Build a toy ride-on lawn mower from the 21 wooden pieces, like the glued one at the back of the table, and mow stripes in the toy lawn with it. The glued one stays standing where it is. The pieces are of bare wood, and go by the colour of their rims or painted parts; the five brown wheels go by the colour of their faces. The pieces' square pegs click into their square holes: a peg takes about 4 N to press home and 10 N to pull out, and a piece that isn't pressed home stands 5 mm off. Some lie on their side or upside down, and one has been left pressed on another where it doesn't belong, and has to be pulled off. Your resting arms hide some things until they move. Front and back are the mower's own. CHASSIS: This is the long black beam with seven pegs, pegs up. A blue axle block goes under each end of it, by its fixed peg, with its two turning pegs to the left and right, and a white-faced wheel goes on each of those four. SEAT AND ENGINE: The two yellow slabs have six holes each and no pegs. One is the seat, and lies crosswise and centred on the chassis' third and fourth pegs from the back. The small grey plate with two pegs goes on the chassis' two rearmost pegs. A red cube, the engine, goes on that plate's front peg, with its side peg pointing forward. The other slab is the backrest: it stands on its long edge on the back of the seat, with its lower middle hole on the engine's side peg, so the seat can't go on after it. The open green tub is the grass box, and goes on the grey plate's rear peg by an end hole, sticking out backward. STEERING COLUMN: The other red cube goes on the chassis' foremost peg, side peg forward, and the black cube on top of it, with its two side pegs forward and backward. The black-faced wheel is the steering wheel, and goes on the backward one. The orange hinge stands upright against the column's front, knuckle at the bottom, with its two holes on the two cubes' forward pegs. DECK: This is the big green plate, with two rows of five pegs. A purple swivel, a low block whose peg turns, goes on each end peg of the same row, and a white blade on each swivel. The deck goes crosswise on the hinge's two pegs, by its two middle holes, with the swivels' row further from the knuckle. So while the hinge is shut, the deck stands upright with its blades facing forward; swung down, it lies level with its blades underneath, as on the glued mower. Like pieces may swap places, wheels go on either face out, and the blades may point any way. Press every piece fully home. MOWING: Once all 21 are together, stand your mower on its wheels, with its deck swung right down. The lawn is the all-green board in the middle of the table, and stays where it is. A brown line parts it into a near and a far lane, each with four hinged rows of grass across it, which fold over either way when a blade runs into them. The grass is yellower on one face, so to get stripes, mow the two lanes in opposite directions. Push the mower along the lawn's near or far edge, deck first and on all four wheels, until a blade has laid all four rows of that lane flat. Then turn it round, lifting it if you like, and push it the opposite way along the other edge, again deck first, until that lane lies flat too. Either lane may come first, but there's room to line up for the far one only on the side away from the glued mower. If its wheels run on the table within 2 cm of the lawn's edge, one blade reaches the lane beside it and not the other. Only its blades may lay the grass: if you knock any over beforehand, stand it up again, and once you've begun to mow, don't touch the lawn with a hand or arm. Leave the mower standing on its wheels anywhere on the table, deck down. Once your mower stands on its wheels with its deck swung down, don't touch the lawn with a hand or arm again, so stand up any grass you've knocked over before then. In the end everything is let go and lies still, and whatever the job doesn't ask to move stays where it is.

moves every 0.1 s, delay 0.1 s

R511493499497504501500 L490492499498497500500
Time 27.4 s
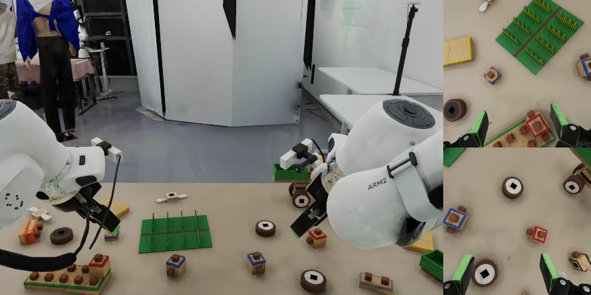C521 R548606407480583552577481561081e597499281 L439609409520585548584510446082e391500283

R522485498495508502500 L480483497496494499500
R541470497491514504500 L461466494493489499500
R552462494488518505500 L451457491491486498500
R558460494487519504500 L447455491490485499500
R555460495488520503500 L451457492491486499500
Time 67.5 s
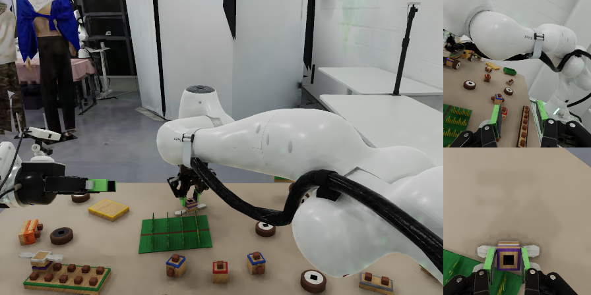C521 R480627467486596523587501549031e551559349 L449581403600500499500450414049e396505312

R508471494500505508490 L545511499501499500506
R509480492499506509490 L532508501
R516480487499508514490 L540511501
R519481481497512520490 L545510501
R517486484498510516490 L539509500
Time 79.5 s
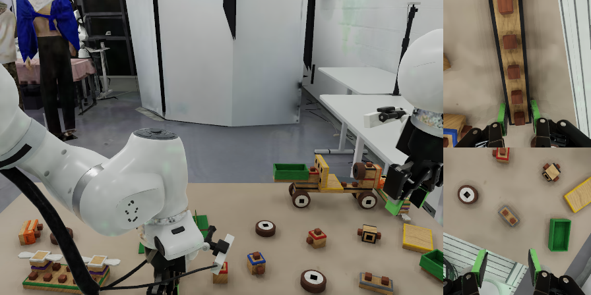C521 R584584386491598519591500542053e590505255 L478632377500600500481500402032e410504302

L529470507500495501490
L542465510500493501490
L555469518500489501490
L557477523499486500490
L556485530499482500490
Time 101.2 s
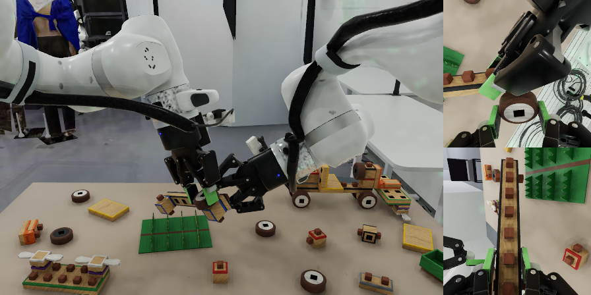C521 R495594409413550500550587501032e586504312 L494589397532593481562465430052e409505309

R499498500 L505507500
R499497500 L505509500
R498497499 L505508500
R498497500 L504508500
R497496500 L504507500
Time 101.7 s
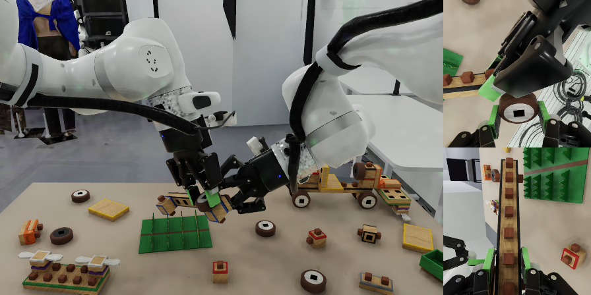C521 R496594410414550501550586501032e587504312 L495589397532593481562465430052e410506309

R497496500 L503507500
R497496500 L503507500
R497496500 L503507500
R497496500 L503507500
R497496500 L503507500
R497496500 L503507500500500500522
R497496500 L503507500500500500522
R497496500 L501500502500500500522
R502503499 L498490504500500499514
R504507499 L484477512501500500505
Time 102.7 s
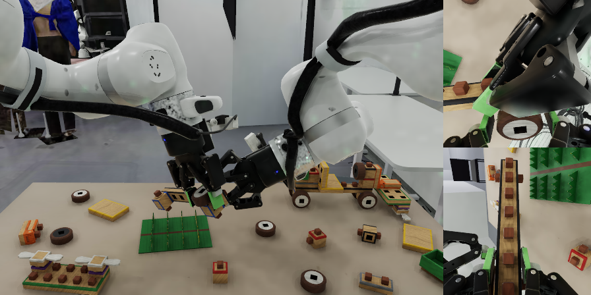C521 R494592409413549500549587500032e586503312 L496589398532593482562465430074e410506310

R502502500 L473476518501501500500
L461494531504502501500
L455511537505503501500
L452524542505504501500
L453522542505504501500
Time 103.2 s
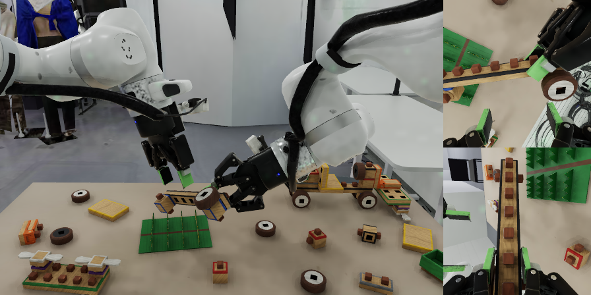C521 R495593409413550500550587501032e587503312 L476589413531594486559470425074e407506313

L454520542505504501500
L454520542506504501500
L453522542506504501500
L453522542506504501500
L454521542505504501500
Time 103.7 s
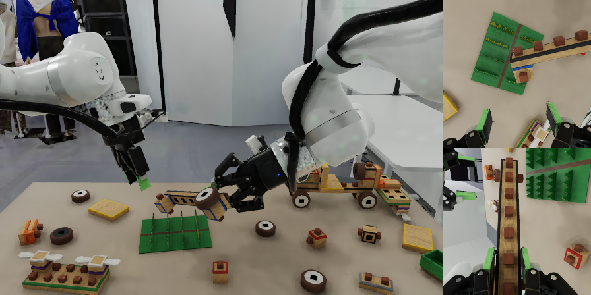C521 R495593409413550500550587500032e587503312 L453599433528596493554478419074e407510322

L455520543505504501500
L455520543505504501500
L454521543505503500500
L453521543505503500500
L453521543505504501500
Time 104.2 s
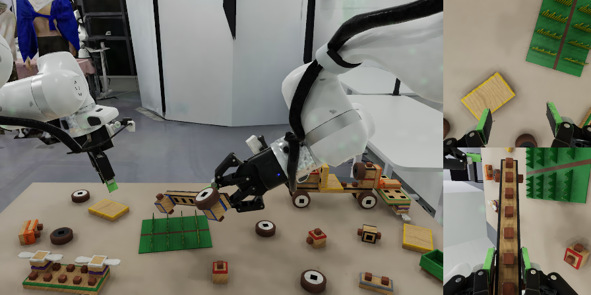C521 R495593409413550500550587501032e587503312 L428611454526596501549487414074e406519335

L455520543505504502500
L455520543505504501500e483530532
L455520542505504501500e480533531
L455519541505504501500
L471513529503503501500
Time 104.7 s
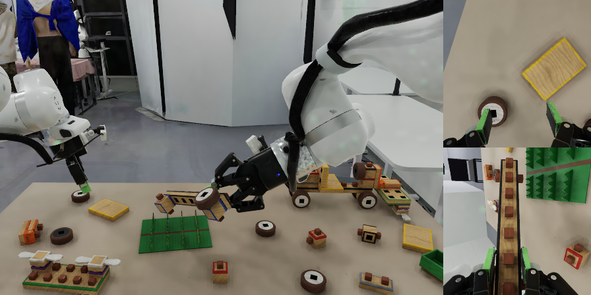C521 R495593409413550500550587501032e587503312 L402622475524597508543497410074e400533350

L485508518502502500500
L494500507
L497498503
hold
hold
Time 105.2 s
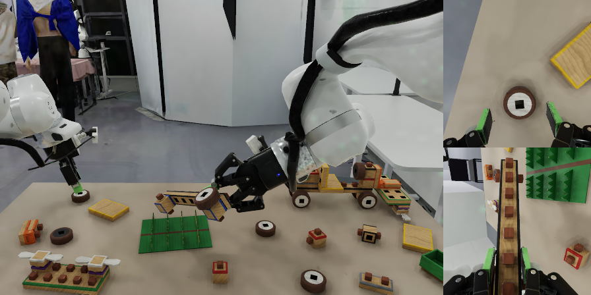C521 R495593409413550500550587501032e587503312 L396625482524597511541500409073e396540356

hold
hold
hold
hold
hold
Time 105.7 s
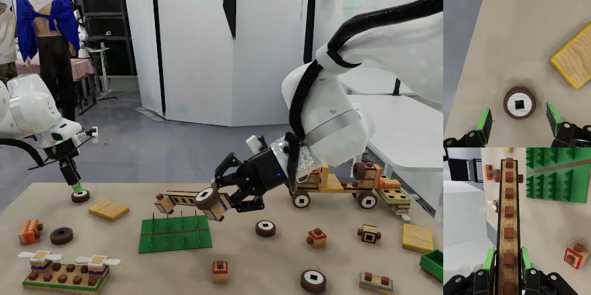C521 R495593409413550500550587501032e587503312 L396625482524597511541500409073e396541356

hold
L502510500
L505521501
L506524502
L505517503
L501505501500500500460
L500500500500500500460
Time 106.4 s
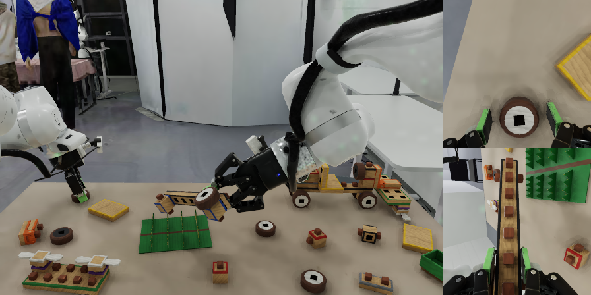C521 R495593409413550500550587501032e587503312 L398633482524597510541499409070e397544358

L500500500500500500460
L500500500500500500460
L500500500500500500460
L500500500500500500460
R499500499505496499490 L505493496499497499460
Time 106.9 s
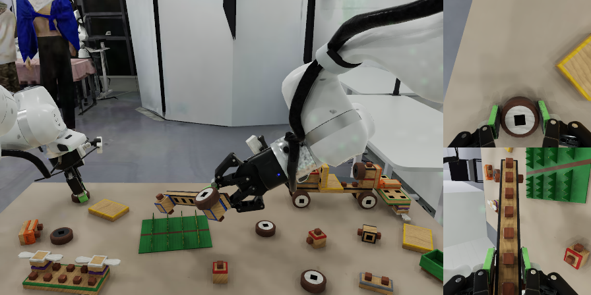C521 R495593409413550500550587501032e587503311 L398633483524597510541499409052e397542357

R499500498511493497490 L509486493498495498490
R499499496520487495490 L524477480493489495490
R499498494528483493490 L535474471489483492490
R499499493530480492490 L544475464486480492490
R499500493530479492490 L545477463485478492490
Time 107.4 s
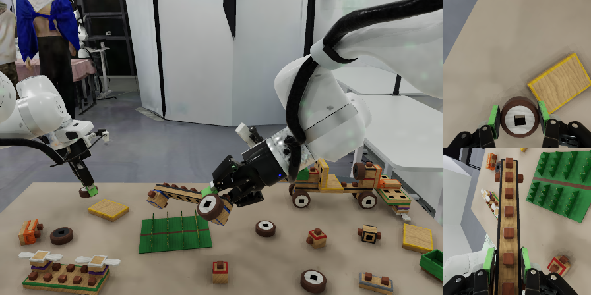C521 R495592408417556500551575541032e586503309 L410624474531595504558484420052e399536353

R499500493529478492490 L546478462484478492490
R500499493529477492490 L546477462484478492490
R499499492528476492490 L546477462482479493490
R499499493527476492490 L546477462482479493490
R500500494526475492490 L546477463481479494490
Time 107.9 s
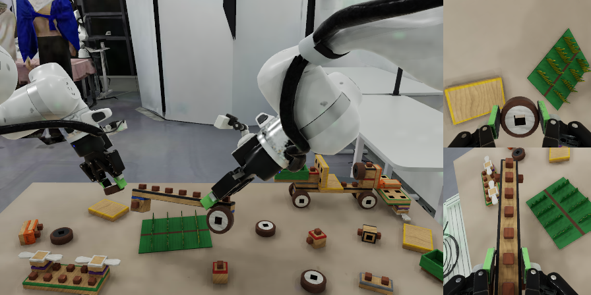C521 R494592404426568500529532590032e586501304 L435612455546588491579454459052e404525343

R500500494526474492490 L546477462480480495490
R499499493525473492490 L547477462479481495490
R499500494525472492490 L546477464479481496490
R499499493524471492490 L546477463479481497490
R500499494523471492490 L547476462478482497490
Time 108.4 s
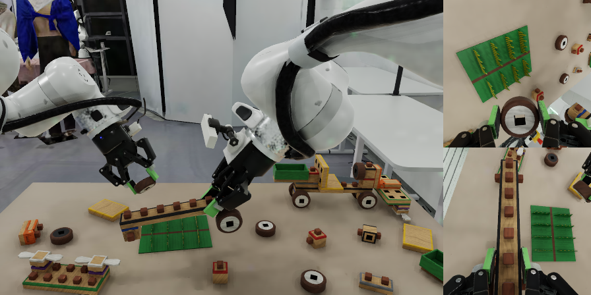C521 R494591400437578500479483596032e586501300 L460599436560577479580441510052e407518335

R500499493522471492490 L547477462477483497490
R500499494521470493490 L545478463477483498490
R499499494517473494490 L544483466480486499490
R500500496515476494490 L543487466483489499490
R499499497509485496490 L531498477489493499490
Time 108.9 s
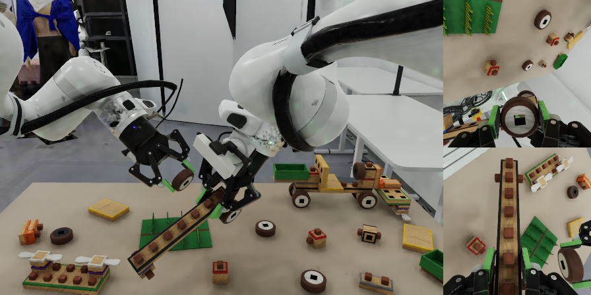C521 R494591397448586500429457555032e586500297 L487588416571563468567453557052e409513327

R499499498504494498490 L520504485495497500490
L507503494
L502501498
hold
hold
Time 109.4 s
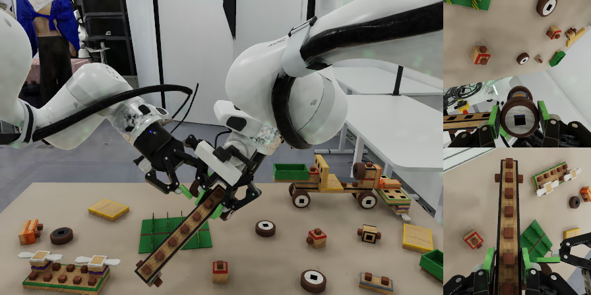C521 R494590396450586500425456550032e586500297 L493588412572561467566455561052e410513325

hold
hold
L503500498501500500490
L505500497
L505501497
L503502498
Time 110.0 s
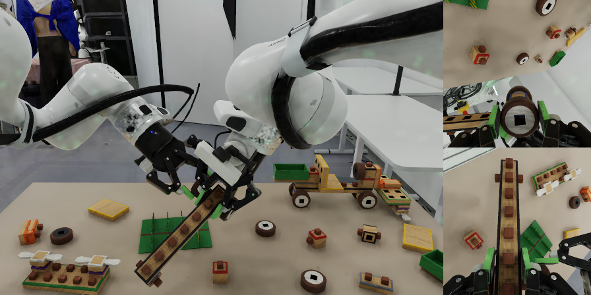C521 R494590396450586500425456550032e586500297 L494588411572561467566455560052e411512325

L502502499
L504502498
L505503497
L505503497
L504503498
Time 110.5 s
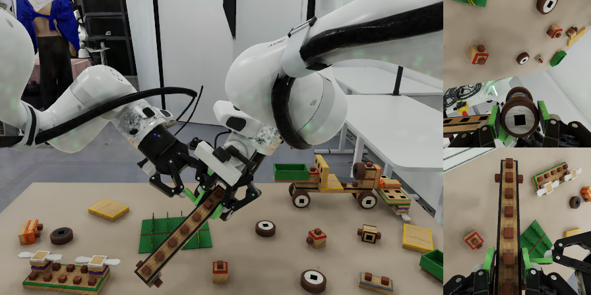C521 R494590396450587500425456550032e586500297 L496590410572561467566455560052e411512325

L503502498
L504503497
L506503496
L507503496
L506503496
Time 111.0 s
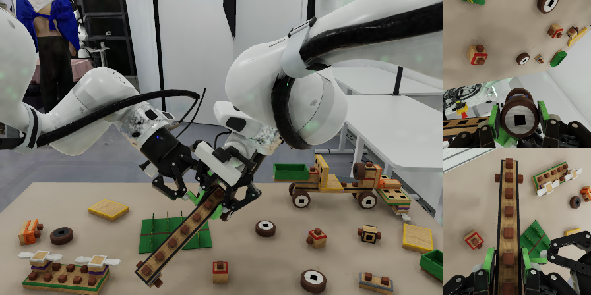C521 R494591396450587500425457550032e586500297 L497591409572562468566455560052e411512324

L506503495
L508504494
R498498501 L507503495
R498497502 L506502495
R497496502 L506501495
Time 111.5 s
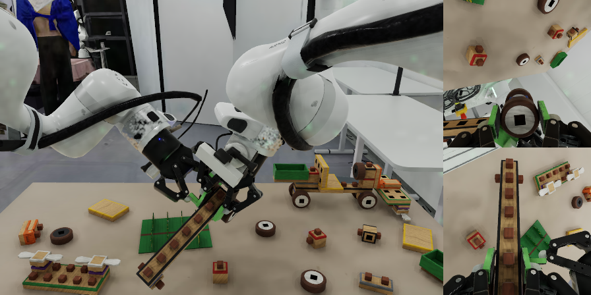C521 R495591396450587500425457550032e586500297 L498591409572562468566455561052e411512324

R497496502 L506501495
R497497502 L506502495
R497497502 L505502495
R497497502 L505502495
R497496502 L505502496
R497496502 L505501496500501499522
R497497502 L505501496500501499522
R497497502 L499497498500500499522
L490492504500500500514
